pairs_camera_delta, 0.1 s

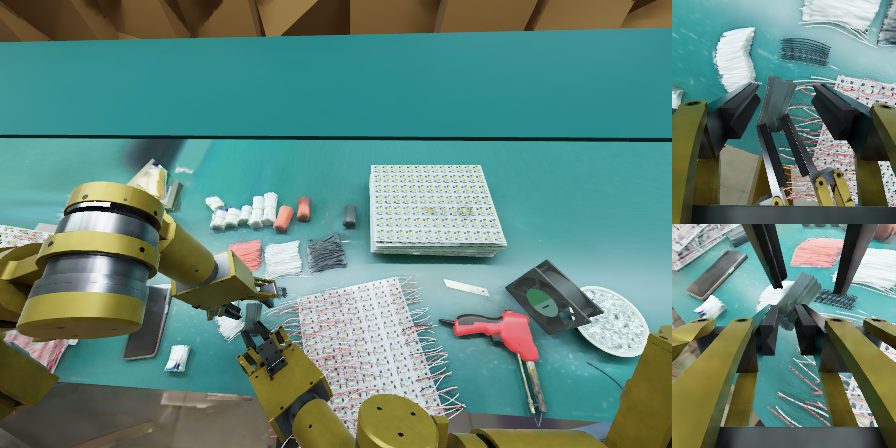R -162 216 530, -54 -9 84, 78 -42 46, 17. L -169 172 551, 3 48 87, 94 -30 13, 56. Camera 626, -4 -53 -84

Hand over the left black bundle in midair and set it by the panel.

R: position x=+0 y=+0 z=+0 rotation rx=+0.0 ry=-0.1 rz=+0.1 grip=-6 | L: position x=-5 y=+11 z=+14 rotation rx=-0.2 ry=-0.2 rz=+0.4 grip=+2
